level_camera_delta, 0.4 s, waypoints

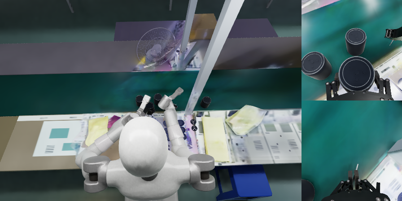R 174 1186 648, 36 85 39, 74 0 -68, 4. L -23 1116 586, 37 62 70, 89 -1 -46, 70. Camera 1235, -1 86 50, 100 1 0

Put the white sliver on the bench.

R503496486501494500496 L515501505500500500485
